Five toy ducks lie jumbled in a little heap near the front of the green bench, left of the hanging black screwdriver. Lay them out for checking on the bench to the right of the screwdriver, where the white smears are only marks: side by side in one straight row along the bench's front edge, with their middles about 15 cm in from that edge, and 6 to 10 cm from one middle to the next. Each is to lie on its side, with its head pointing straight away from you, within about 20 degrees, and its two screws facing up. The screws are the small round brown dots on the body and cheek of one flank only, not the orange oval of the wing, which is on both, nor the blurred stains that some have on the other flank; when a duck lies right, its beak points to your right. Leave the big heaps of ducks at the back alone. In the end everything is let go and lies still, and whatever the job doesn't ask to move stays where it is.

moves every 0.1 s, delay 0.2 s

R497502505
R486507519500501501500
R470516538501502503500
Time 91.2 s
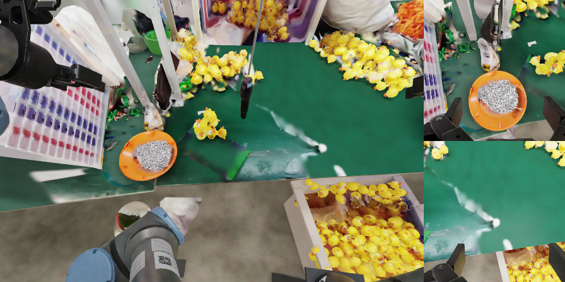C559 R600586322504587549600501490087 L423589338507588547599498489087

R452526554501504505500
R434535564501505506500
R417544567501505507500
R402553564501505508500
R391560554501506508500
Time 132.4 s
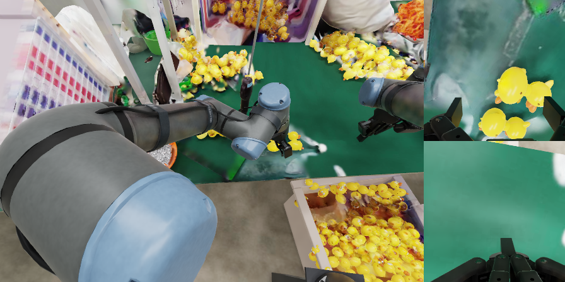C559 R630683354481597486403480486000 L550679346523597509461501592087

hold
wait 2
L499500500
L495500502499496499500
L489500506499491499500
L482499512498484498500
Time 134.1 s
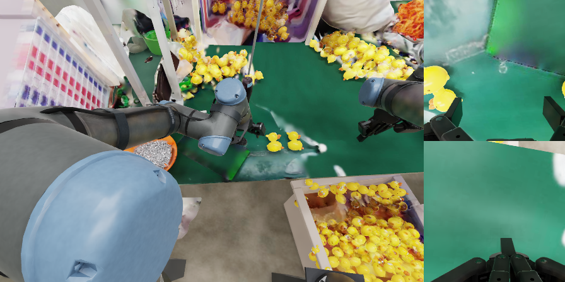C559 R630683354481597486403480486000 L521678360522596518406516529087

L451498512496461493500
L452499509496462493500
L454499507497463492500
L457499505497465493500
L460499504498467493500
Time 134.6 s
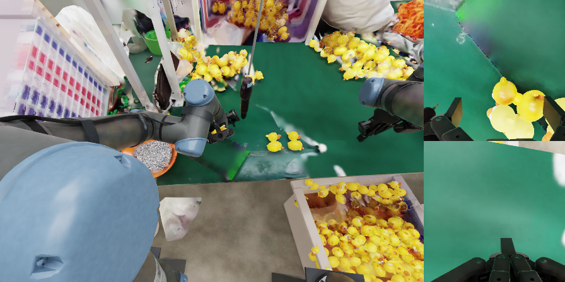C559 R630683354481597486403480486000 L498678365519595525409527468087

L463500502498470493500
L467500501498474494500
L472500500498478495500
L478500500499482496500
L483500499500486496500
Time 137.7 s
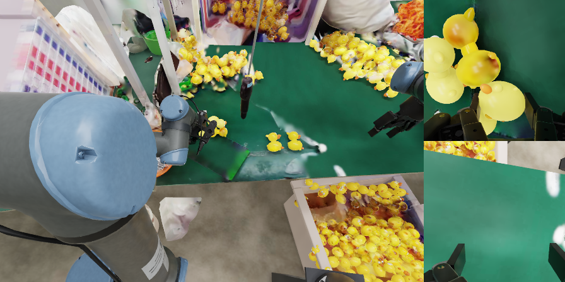C559 R639673351468593485407466488087 L478690370515594532452535419050

R507490498500500503500 L501483500
R507490497500500503500 L501485500
R507489498500500503500 L501484500
R507490497500500503500 L501484500
R507490498500500503500 L501484500
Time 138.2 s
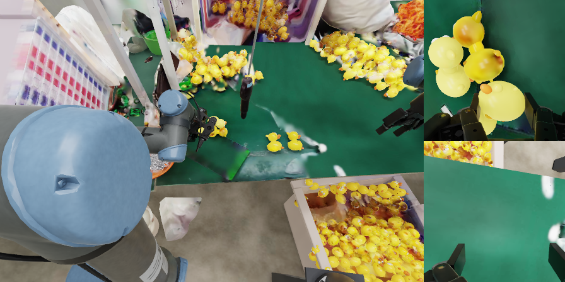C559 R642668349463592485408462488087 L478684369515594531452534419050

R507490497500501503500 L501485500
R505494499 L501490500
R502498499 L501495501
hold
hold
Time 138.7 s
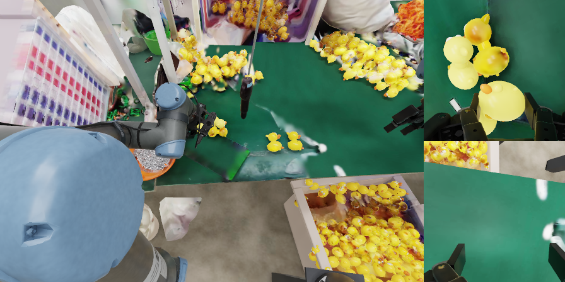C559 R645665349460591485410459489087 L478679369515594531452534419050

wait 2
L506498497500501501490
L520493491498504504490
L538484482496508508490
L553474472495512512490
L559465462496514514490
L559460455497515515490
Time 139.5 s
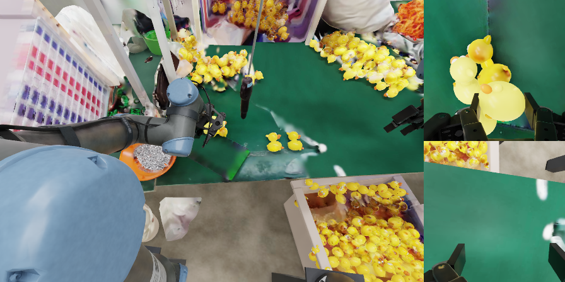C559 R645665349460591485410459489087 L486675365510596527445528421050

L552459454499515515490
L541464459500512512490
L525475472500508508490
L511488487500503503490
L503497497
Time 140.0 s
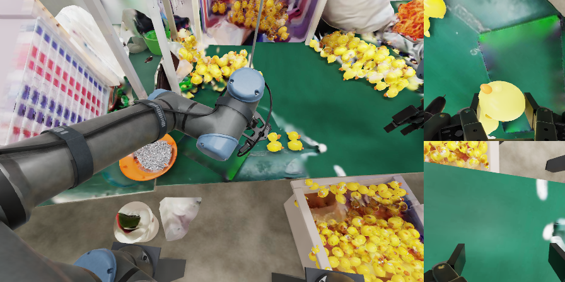C559 R645665349460591485410459489087 L510658347495597522425511434050

hold
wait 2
L504500502
L518501509500501502490
L538502518500502503490
L559507524500503504490
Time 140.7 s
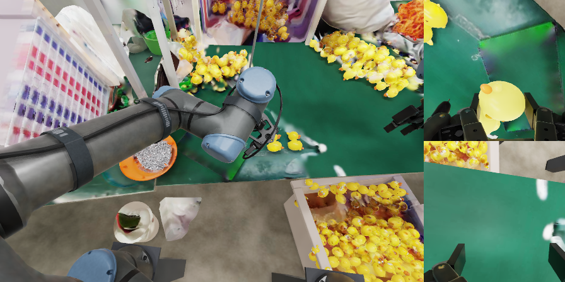C559 R645665349460591485410459489087 L513656346493597523424510436050

L575513525500504505490
L588521523501504506490
L596528517502505506490
L598536508502505506490
L596541498502505505490
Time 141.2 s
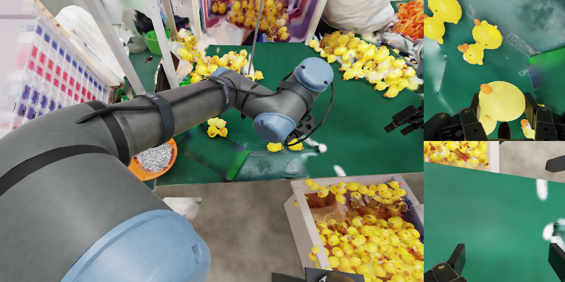C559 R645665349460591485410459489087 L543661357487596524420505440050

L587543491502504505490
L574541486502504504490
L555534486502503504490
L534523489501502502490
L514511495
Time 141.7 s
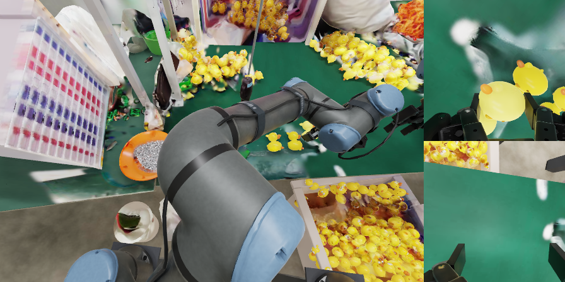C559 R645665349460591485410459489087 L583679356482594528416500446050

L503504498
hold
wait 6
L500507500
L500512500
L500516500
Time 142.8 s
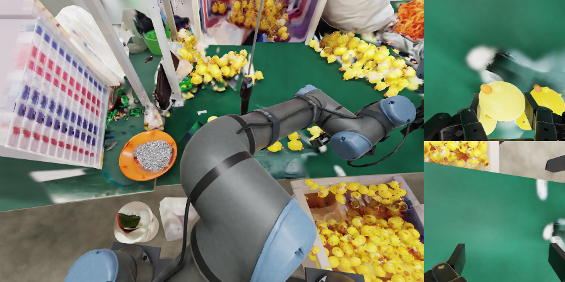C559 R645665349460591485410459489087 L589683354481594529415500447050

L500512500
L500509500
L501506501
L501505501
L500503501
